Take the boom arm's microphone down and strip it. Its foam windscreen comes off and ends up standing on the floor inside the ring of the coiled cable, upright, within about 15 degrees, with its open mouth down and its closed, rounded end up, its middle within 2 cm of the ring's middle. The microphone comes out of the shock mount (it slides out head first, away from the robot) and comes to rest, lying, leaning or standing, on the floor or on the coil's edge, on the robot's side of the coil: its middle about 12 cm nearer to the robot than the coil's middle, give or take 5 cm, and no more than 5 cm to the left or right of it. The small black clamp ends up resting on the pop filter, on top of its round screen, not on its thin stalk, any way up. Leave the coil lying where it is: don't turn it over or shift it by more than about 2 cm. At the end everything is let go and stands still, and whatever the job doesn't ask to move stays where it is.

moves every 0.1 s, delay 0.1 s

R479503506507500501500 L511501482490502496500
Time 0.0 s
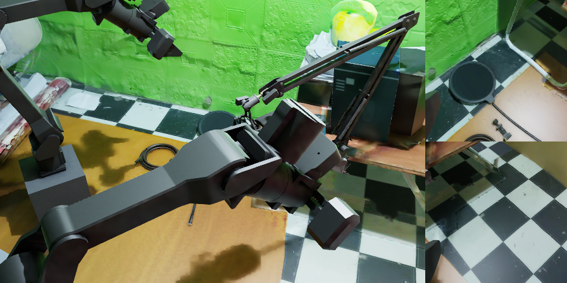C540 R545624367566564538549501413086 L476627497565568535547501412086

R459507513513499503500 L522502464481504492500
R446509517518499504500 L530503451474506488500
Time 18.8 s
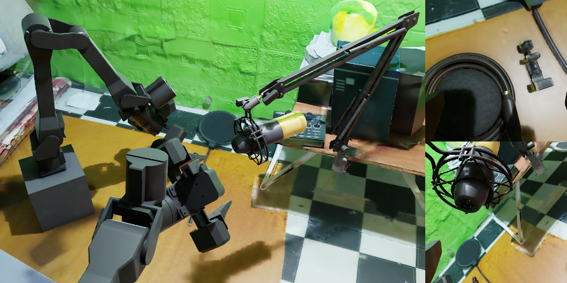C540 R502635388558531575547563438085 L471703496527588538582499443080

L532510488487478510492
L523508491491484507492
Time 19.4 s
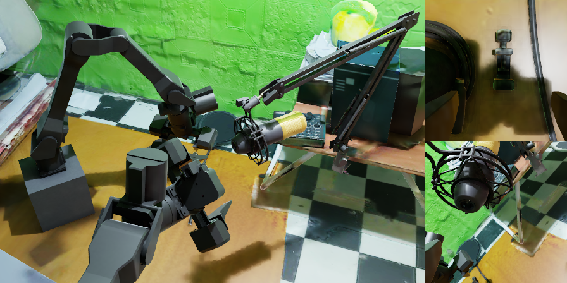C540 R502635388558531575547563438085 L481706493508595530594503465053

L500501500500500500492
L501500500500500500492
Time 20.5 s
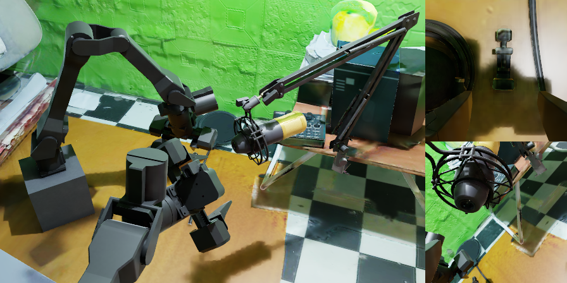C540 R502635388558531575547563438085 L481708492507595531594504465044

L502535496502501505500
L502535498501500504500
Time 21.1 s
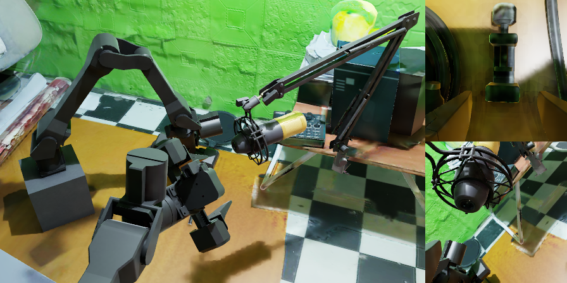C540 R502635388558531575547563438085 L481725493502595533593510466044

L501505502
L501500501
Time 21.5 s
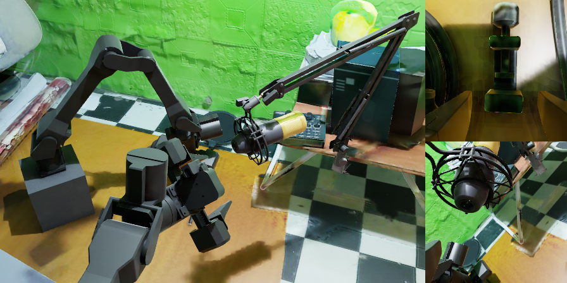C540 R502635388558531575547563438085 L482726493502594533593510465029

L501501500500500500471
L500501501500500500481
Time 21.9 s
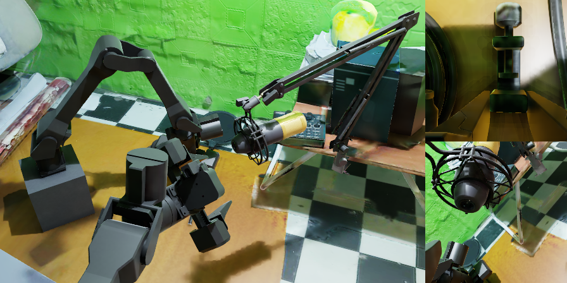C540 R502635388558531575547563438085 L482726493502594533593510465020

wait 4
L500484500
L500467501
L504457507500503499490
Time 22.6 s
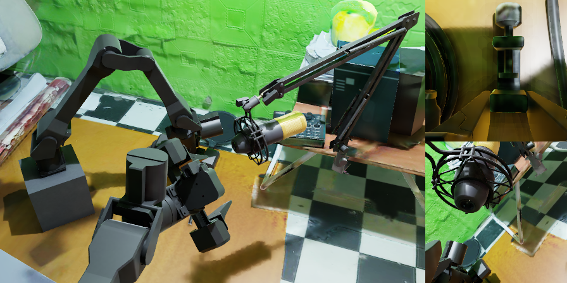C540 R502635388558531575547563438085 L482723493502594533593510465020

L506458513500505499490
L514470528499512498490
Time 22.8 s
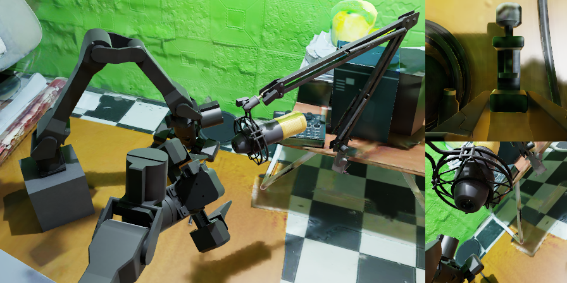C540 R502635388558531575547563438085 L483713496503594533592510462020

L520482541499518498490
L525491553499523498490
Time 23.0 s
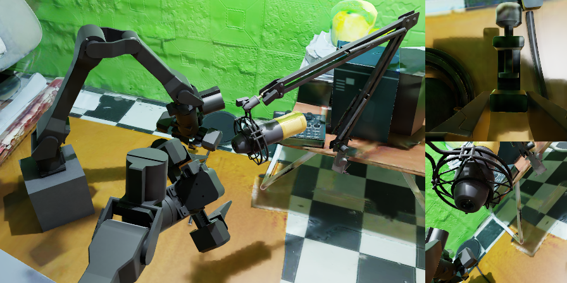C540 R502635388558531575547563438085 L487709503508595530587508451020

L528496557498525497490
L527500557498524497490
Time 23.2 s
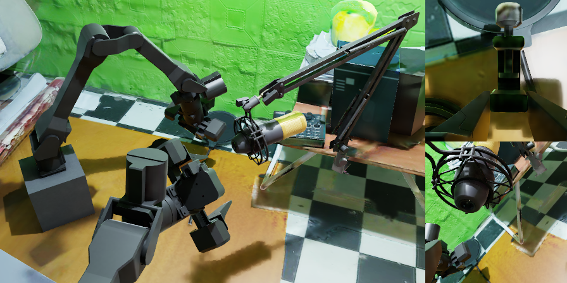C540 R502635388558531575547563438085 L492709515515595526578505437020

L526501555498523497490
L519508539499517498490
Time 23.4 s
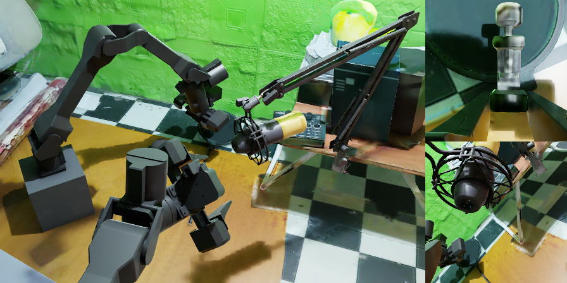C540 R502635388558531575547563438085 L497710525520596521567502426020

L512515525499511499490
L505520510500505500490
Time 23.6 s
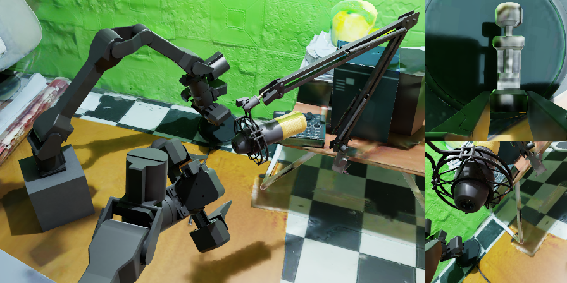C540 R502635388558531575547563438085 L499712530523596518561501421020

L503520503
L501516500
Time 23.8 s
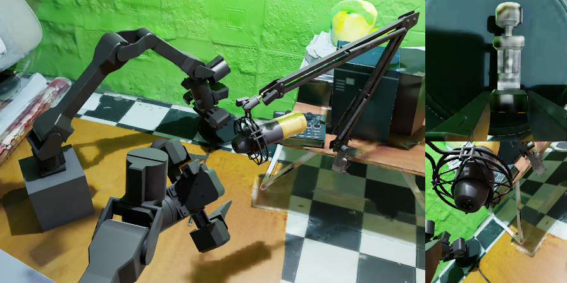C540 R502635388558531575547563438085 L500717531523596517559500419020

L500510500
L500503500
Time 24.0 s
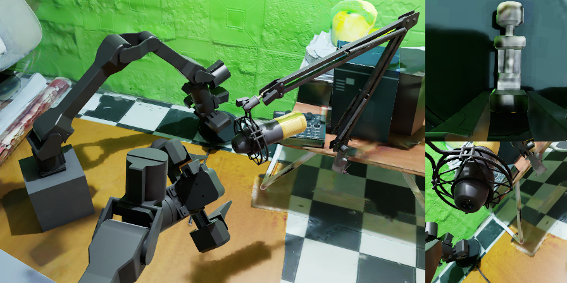C540 R502635388558531575547563438085 L501719531524596518559500419019

hold
L500501500499500500524
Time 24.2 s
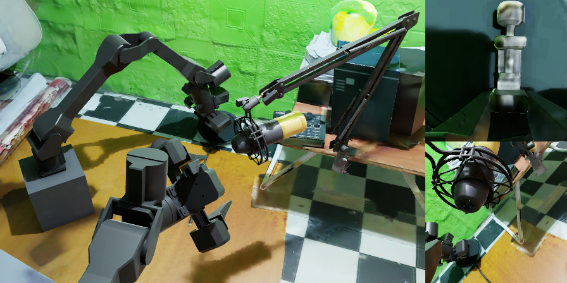C540 R502635388558531575547563438085 L501719532524595518559500419019

L500502499499500500524
L500502499500500500522
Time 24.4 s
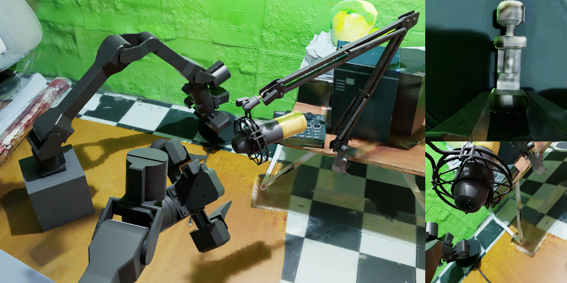C540 R502635388558531575547563438085 L500721531523596517559500419041

hold
hold
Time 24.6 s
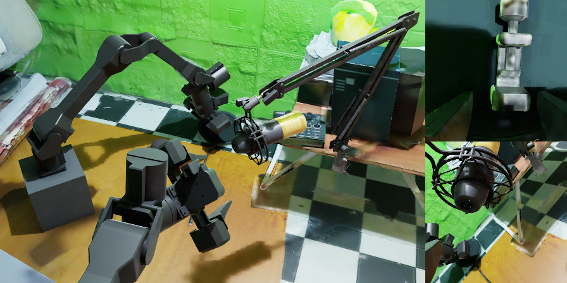C540 R502635388558531575547563438085 L500721531523596517559500419042

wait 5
L495483496
L490468491499500499500
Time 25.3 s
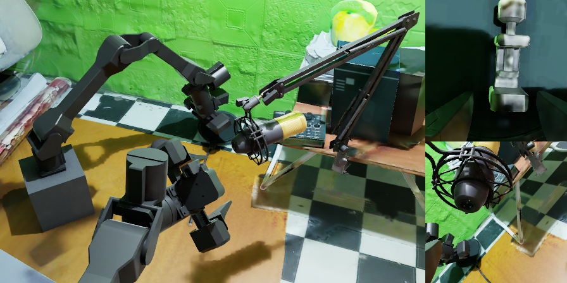C540 R502635388558531575547563438085 L500719531523596517559500419042

L491455482496500496500
L492452474493500494500
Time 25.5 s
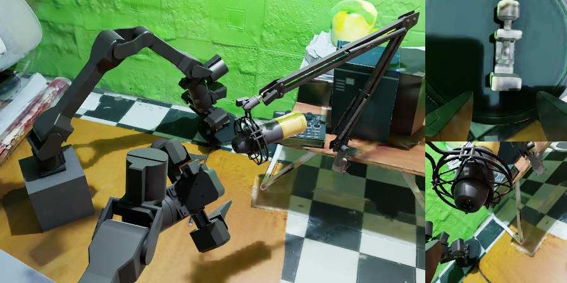C540 R502635388558531575547563438085 L498710528525595516559498419042

L495449464489500489500
L498447458486500486500
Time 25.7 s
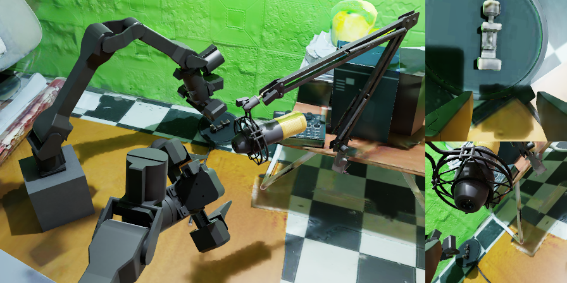C540 R502635388558531575547563438085 L497699522532594510559489420042

L500446454484500485500
L501445453484501485500
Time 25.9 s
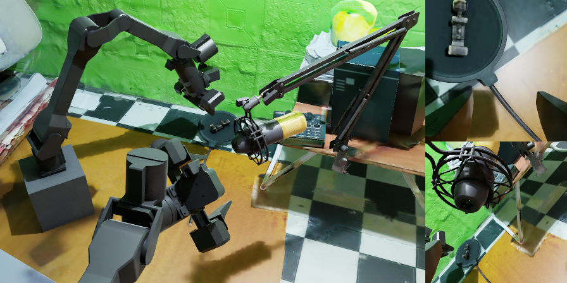C540 R502635388558531575547563438085 L498688513542591500558474423042

L500447454485500486500
L500448455487499486500
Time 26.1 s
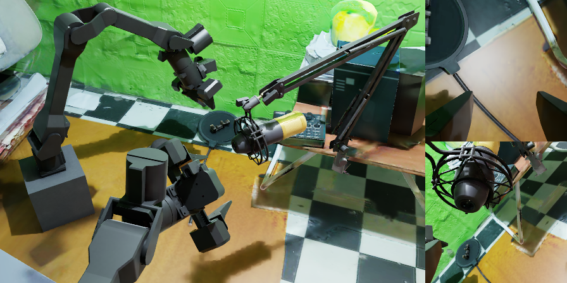C540 R502635388558531575547563438085 L498677504551586491554460426042

L501448455490496488500
L501448454492494489500
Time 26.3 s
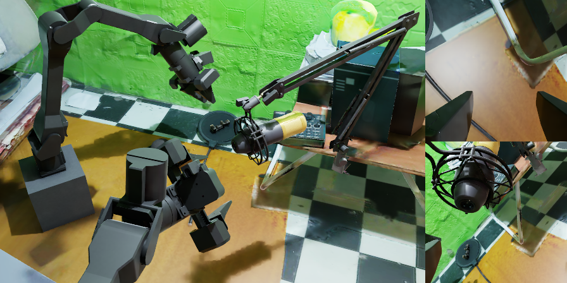C540 R502635388558531575547563438085 L499666496559580487552450431042

L504452452492494487500
L507458451491494485500
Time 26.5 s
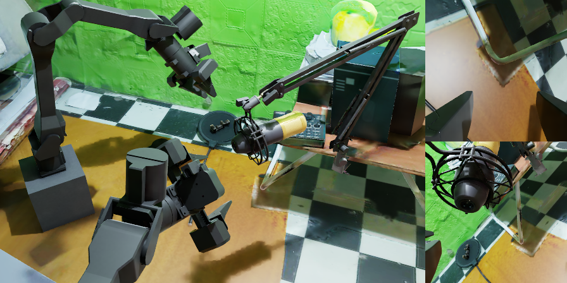C540 R502635388558531575547563438085 L499656486566574486551443436042

L512466449488496484508
L515471447486498483508
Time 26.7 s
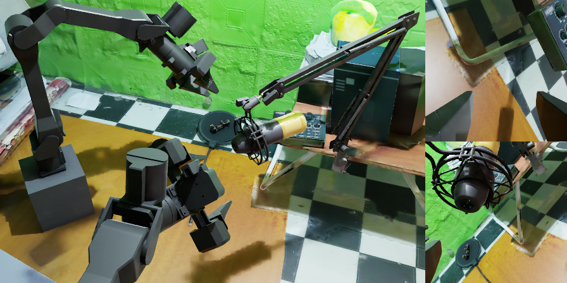C540 R502635388558531575547563438085 L501650479572568485548436441044

L517475445484500482510
L517475444483502482500
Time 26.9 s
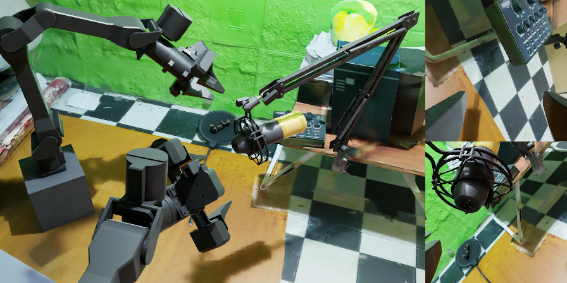C540 R502635388558531575547563438085 L505645468580557480540425448052

L517475446483504483509
L517475445483506483505
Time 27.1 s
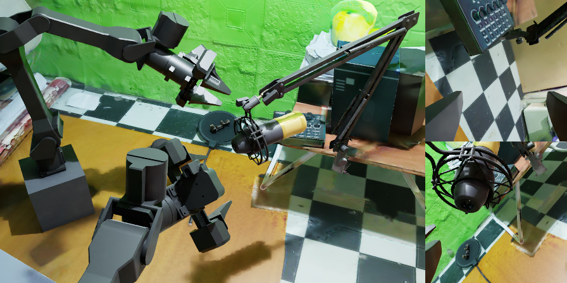C540 R502635388558531575547563438085 L509640457586543474530415457057

L516477449484507485509
L514479452485508487505
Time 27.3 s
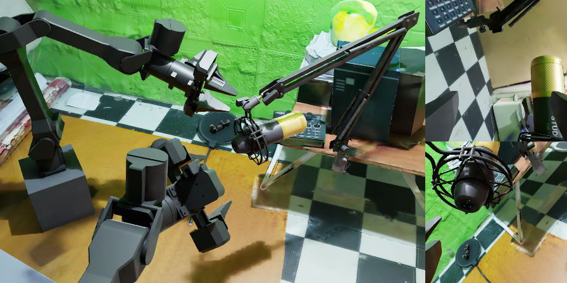C540 R502635388558531575547563438085 L513633444589526464514406469063

L510485465489506491505
L507490476493504494500
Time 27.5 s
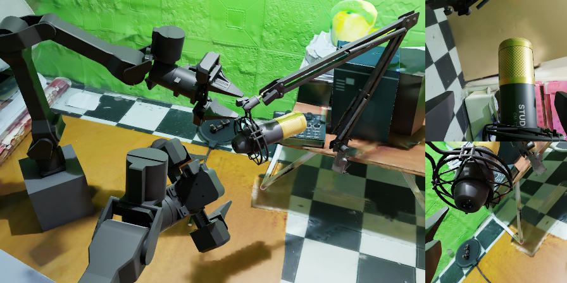C540 R502635388558531575547563438085 L516630436589516458506403477067

L504496490497502498500
L502499496
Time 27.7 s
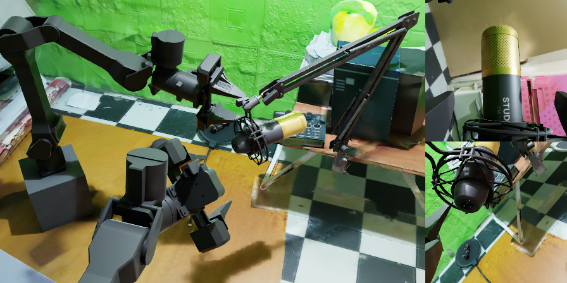C540 R502635388558531575547563438085 L517629433589513456504402479067

hold
hold
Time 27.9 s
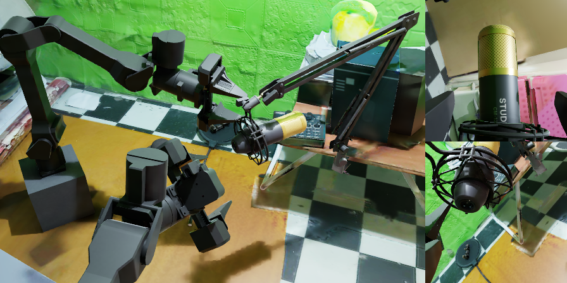C540 R502635388558531575547563438085 L517629433589513457504402479067

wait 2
L512502495
L524503490498500501500
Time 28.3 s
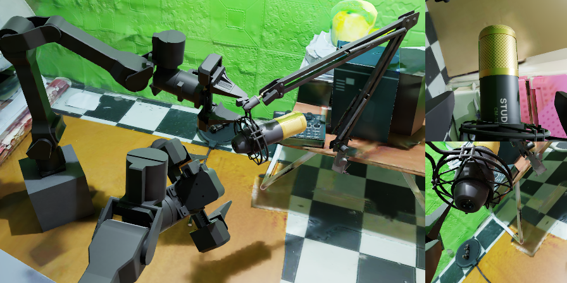C540 R502635388558531575547563438085 L518629433589513456504402479067

L534504486497500501500
L537504485497499501500
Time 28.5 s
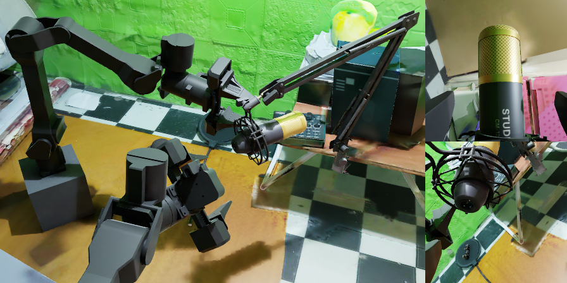C540 R502635388558531575547563438085 L525630430589513456505402481067

L534503485
L529502487
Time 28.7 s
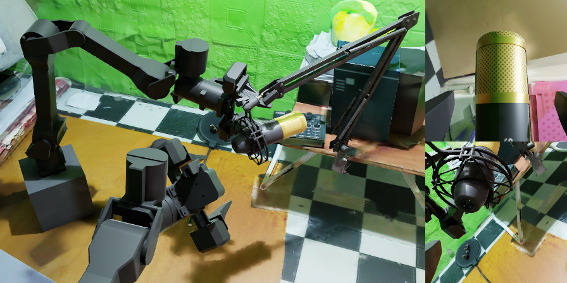C540 R502635388558531575547563438085 L532631426589513456506402482067

L521502490
L516501493
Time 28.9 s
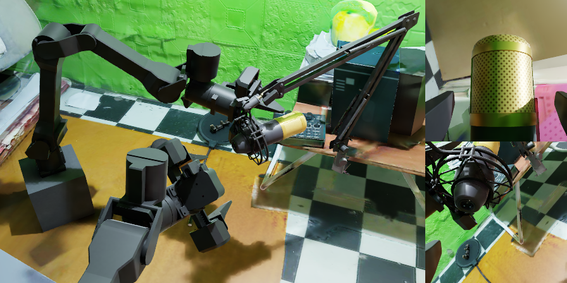C540 R502635388558531575547563438085 L536632424589513456506402482067

L508500496
L502500499
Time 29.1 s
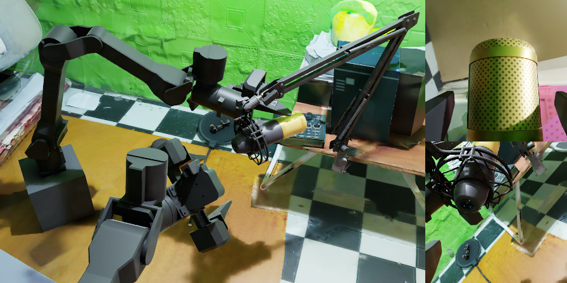C540 R502635388558531575547563438085 L538632423589513456506402482067

L500500500500500500460
L501501501500500500460
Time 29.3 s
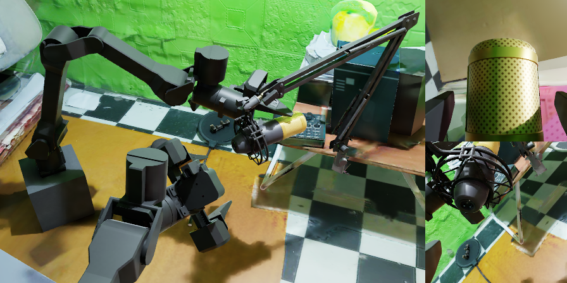C540 R502635388558531575547563438085 L538632423589514456506402482061

L501500499500500500460
L501499499500500500460
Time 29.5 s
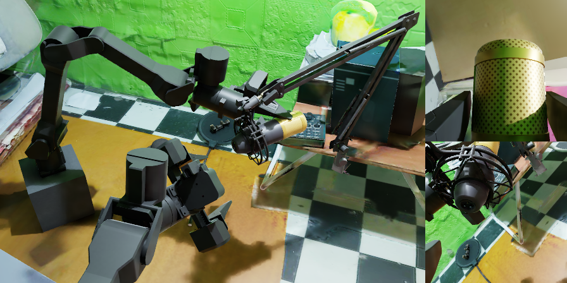C540 R502635388558531575547563438085 L539633423589514456506402482045

L501498501500500500460
L500499500500500500460
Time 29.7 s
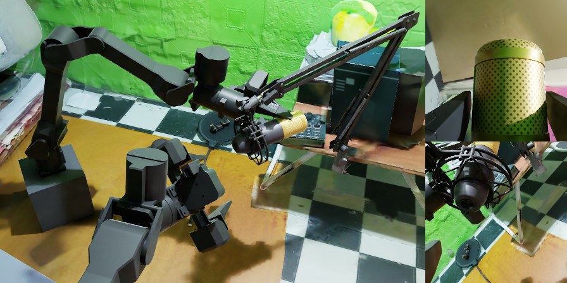C540 R502635388558531575547563438085 L539633423589514456507402482045

hold
hold
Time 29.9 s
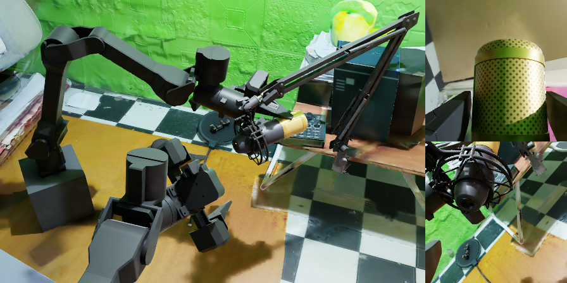C540 R502635388558531575547563438085 L539633423589514457507402482045

L508498505
L516498508
L522495512
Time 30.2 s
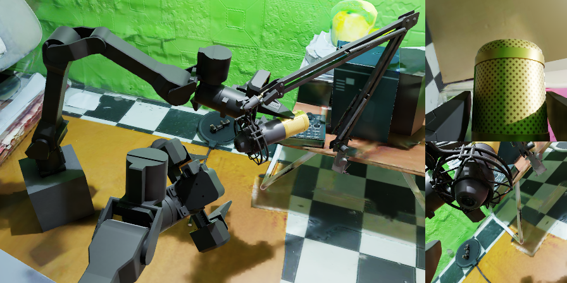C540 R502635388558531575547563438085 L542633425589514457507402482045

L524494514
L522495515
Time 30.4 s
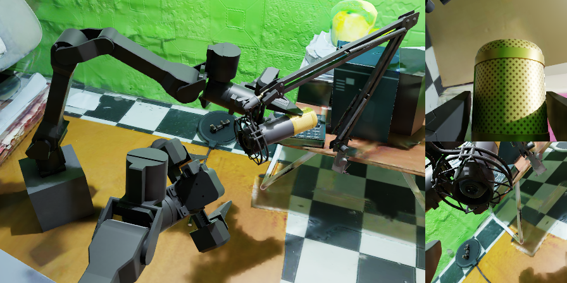C540 R502635388558531575547563438085 L547632427589514457507402482045

L519496515
L509495523500496500490
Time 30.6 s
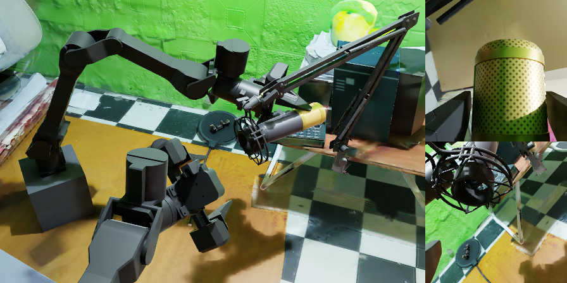C540 R502635388558531575547563438085 L551632431589514457507402483045

L499494530500494499490
L488494538500491500490
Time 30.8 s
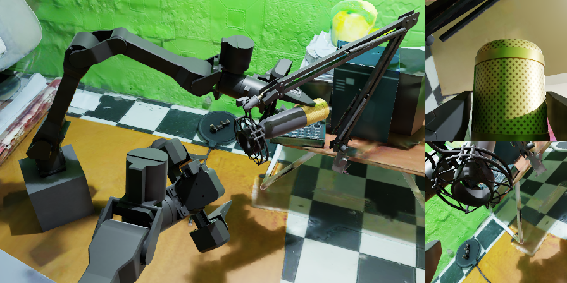C540 R502635388558531575547563438085 L551631436591515460508402483045

L481494543500489500490
L473499545500488503490
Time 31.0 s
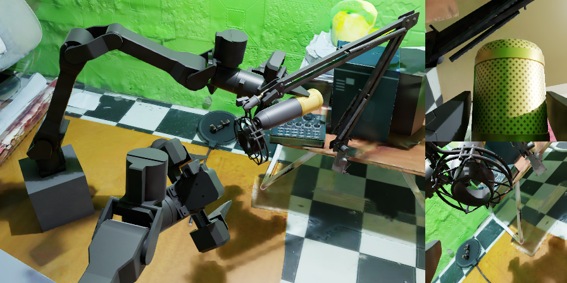C540 R502635388558531575547563438085 L547630444593515467510402483045

L468504545501487505490
L459516538502487511490
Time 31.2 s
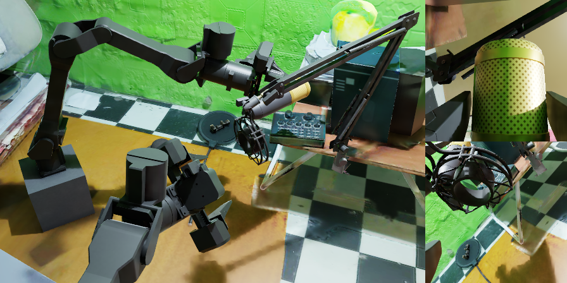C540 R502635388558531575547563438085 L543630451595517473513402483045

L453526532503487516490
L446535528503487521490
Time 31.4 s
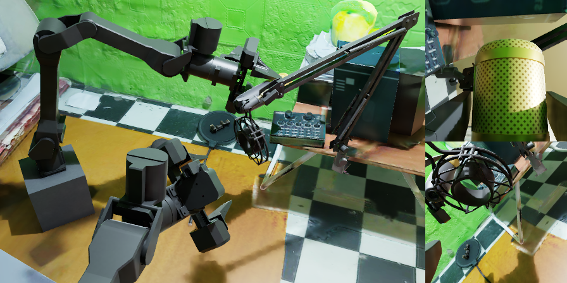C540 R502635388558531575547563438085 L531635460594529484526405484045

L443539529503486523490
L442539528503486523490
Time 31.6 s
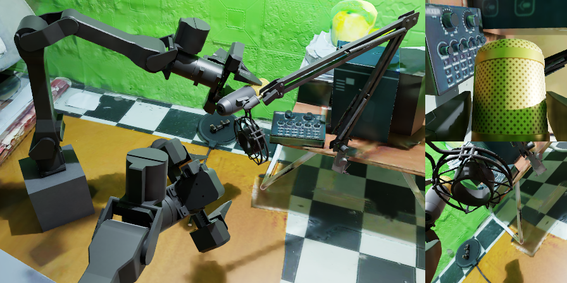C540 R502635388558531575547563438085 L520642465590543493542411485045

L443538527504487522490
L441538526504487522490
